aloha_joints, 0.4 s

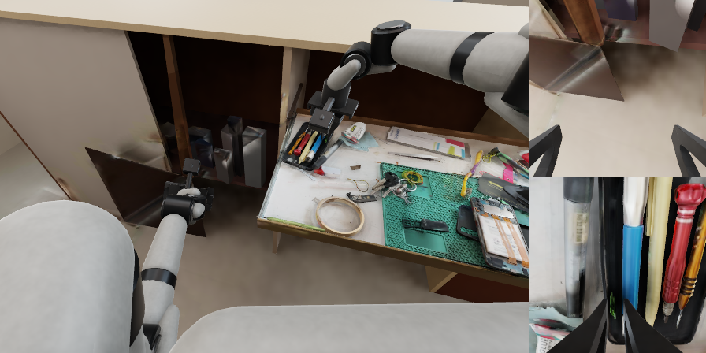R joints -74 17 -63 -46 -20 -43 -75, 594 -105 29, 0 1 -100, 46 89 1, 12. L joints 5 13 0 -97 -1 40 0, 598 273 -195, 75 13 -65, -1 -98 -21, 89. Torso joints 478. Base. Camera 63 60 419, 70 -2 -71, -2 -100 1
[0.090, 0.231, -0.005, -1.697, -0.014, 0.691, 0.004, 0.99, -1.285, 0.303, -1.108, -0.811, -0.341, -0.748, -1.309, 0.14, 0.478, 0.000, 0.000, 0.000]

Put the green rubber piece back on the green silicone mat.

[0.090, 0.231, -0.005, -1.697, -0.014, 0.691, 0.004, 0.99, -1.283, 0.305, -1.117, -0.816, -0.340, -0.729, -1.305, 0.15, 0.478, 0.000, 0.000, 0.000]
